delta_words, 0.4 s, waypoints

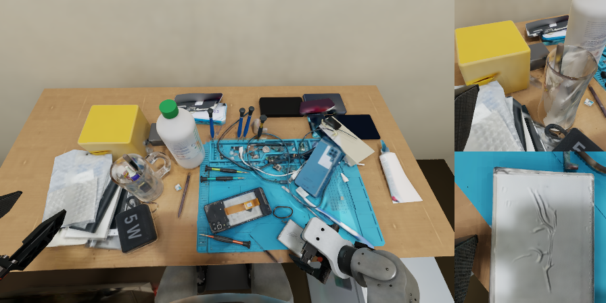R 183 490 15, -40 86 32, 62 0 78, 77. L -281 292 56, 33 27 91, 94 -3 -33, 82. Camera 501, 2 89 46, 100 -2 0

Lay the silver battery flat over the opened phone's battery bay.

R right 1 up 1 tipnear 1 cw 1 close 49 L right 0
